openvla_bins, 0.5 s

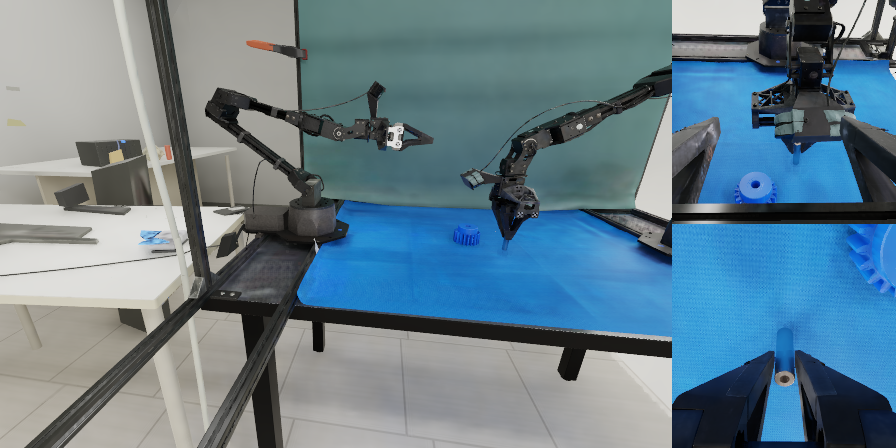R 418 25 731, 0 94 34, 9 -33 94, 12. L 217 -206 721, 99 11 -13, -16 30 -94, 73. Camera 318, 0 -94 -33

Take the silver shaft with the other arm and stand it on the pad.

130 86 117 135 106 193 0 137 147 132 128 130 125 232
